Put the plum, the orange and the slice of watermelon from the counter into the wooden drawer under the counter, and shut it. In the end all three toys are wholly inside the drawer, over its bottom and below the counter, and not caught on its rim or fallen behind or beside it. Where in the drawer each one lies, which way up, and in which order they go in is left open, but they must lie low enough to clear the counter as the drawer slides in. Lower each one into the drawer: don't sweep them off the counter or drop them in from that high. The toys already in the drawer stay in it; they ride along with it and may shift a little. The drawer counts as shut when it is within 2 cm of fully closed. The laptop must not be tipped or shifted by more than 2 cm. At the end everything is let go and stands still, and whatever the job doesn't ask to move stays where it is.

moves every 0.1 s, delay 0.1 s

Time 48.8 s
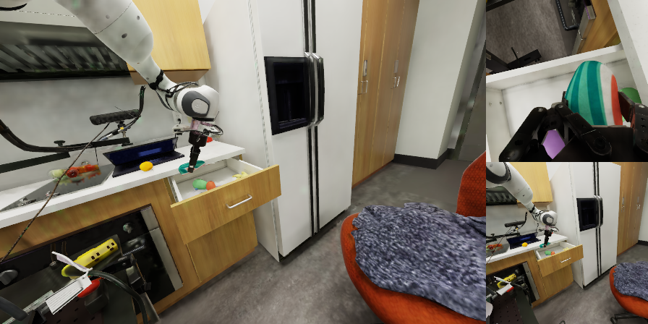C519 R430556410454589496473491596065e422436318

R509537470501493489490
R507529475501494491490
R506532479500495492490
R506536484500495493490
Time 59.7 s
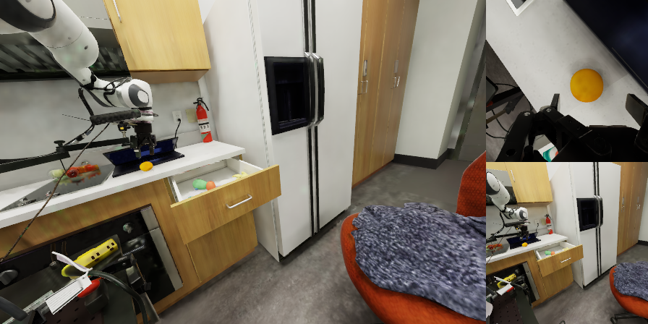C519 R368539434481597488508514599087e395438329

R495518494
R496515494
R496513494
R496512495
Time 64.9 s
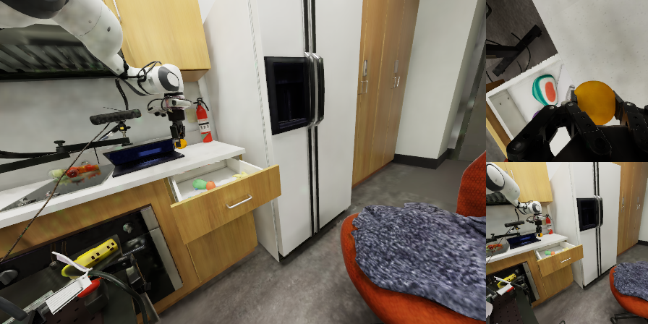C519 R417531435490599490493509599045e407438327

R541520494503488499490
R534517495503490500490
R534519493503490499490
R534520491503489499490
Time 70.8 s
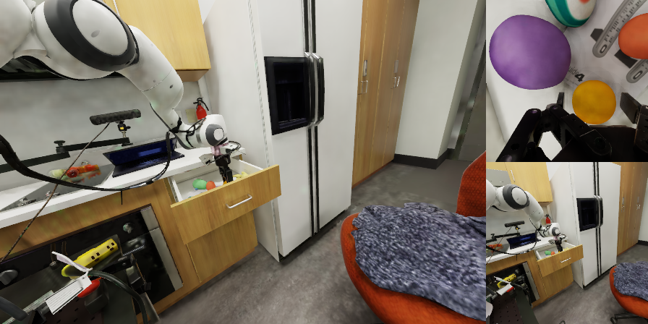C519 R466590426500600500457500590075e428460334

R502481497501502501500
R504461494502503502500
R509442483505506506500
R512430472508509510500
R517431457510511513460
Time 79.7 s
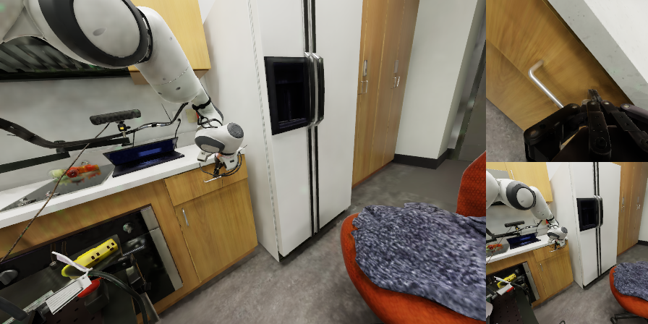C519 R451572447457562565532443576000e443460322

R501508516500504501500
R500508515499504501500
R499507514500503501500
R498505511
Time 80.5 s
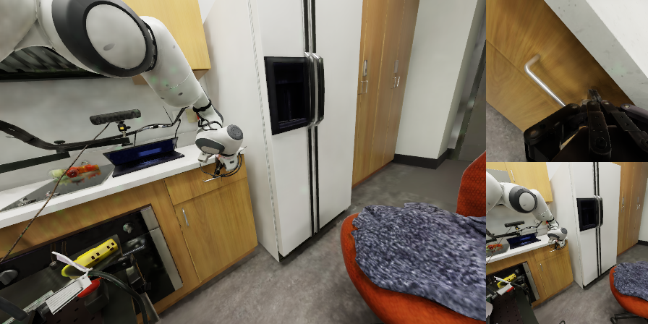C519 R451574451458562566535444575000e443462324

R498500503
R498499503
R506489489
R514480476
R521470462500500501540
R526462449500500501540
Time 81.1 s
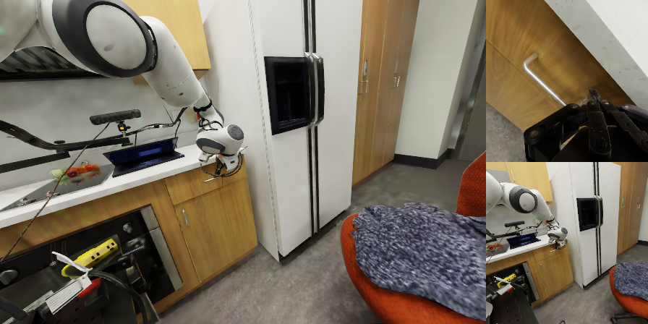C519 R453573450459562567536443574000e443462323

R517468452499499501540
R506477460499498501540
R496488471499498500540
R491495479499498500540
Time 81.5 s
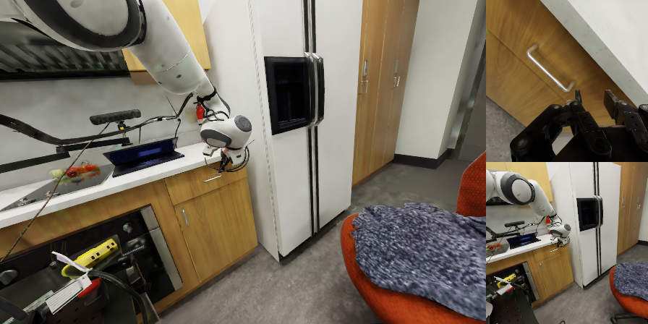C519 R461565443459561568537443573042e445456317

R491497482499498500539
R494497483499498500528
R497496484499499500515
R498496487
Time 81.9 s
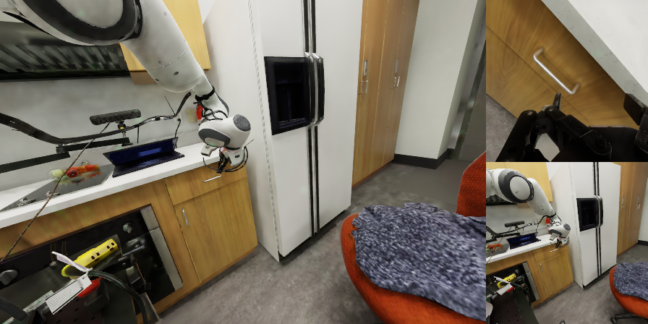C519 R460565441459562567537444574085e444454316

R497497491
R497498496
R498500500
R499501503
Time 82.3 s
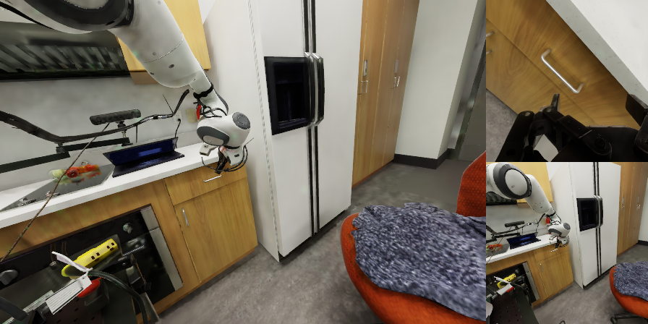C519 R459564437458562566536445575087e444451314

R500501504
R501501504
R501501504
R501502503
R502502503
R502502503
R502502503
R502502503
R502502503
R501502503
R501501503
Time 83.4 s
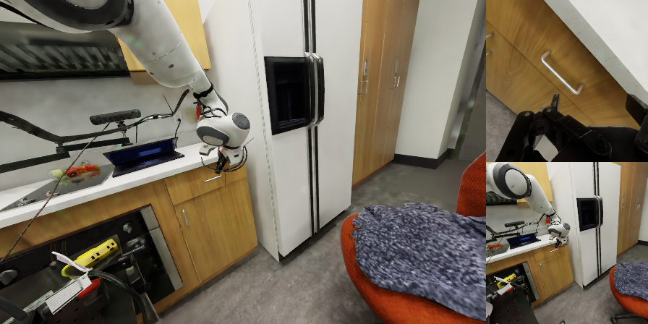C519 R459564438458562566536445575087e444451314

R500501502
hold
hold
hold
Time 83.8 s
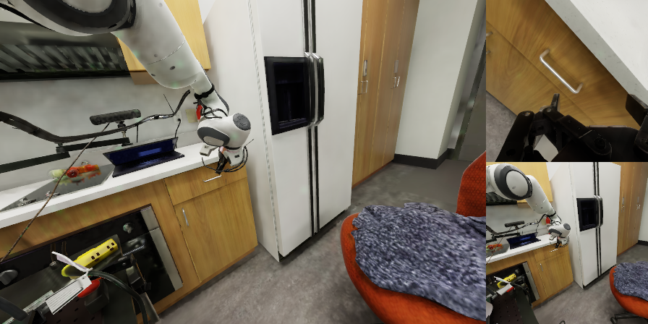C519 R459565438458562567537444575087e444452314

hold
hold
hold
hold
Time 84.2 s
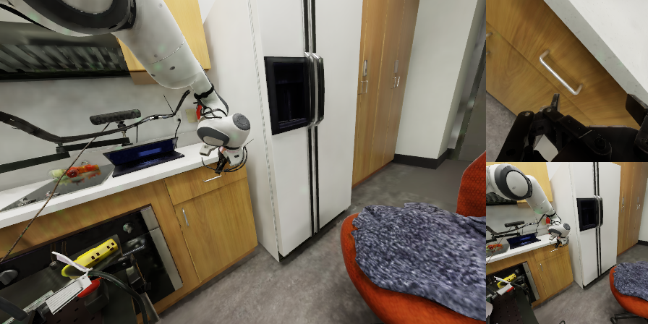C519 R459564438458562566536444575087e444452315

hold
hold
hold
hold
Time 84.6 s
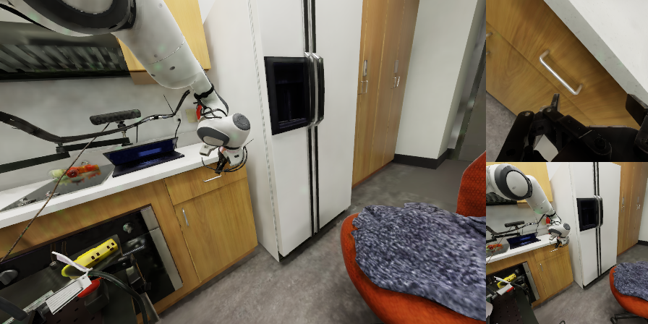C519 R459564438458562566536444575087e444452315

hold
hold
hold
hold
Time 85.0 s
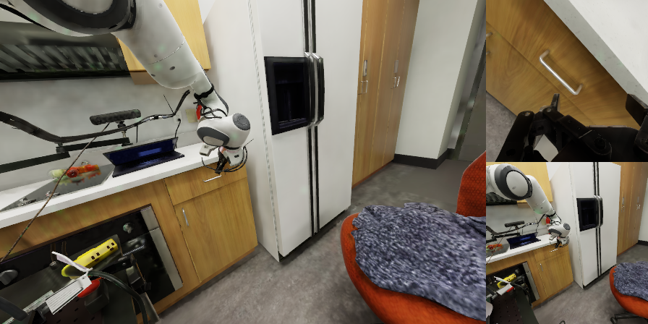C519 R459564438458562566536444575087e444452315

hold
hold
hold
hold
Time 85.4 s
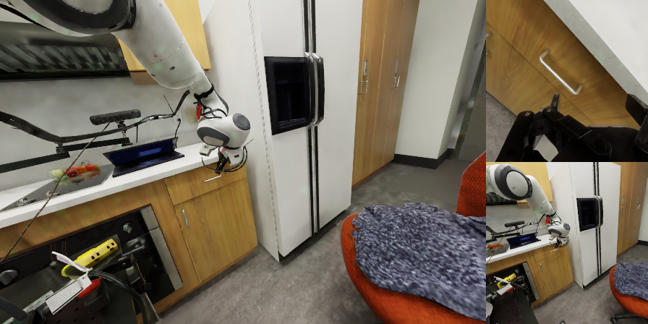C519 R459564438458562566536444575087e444452315

done
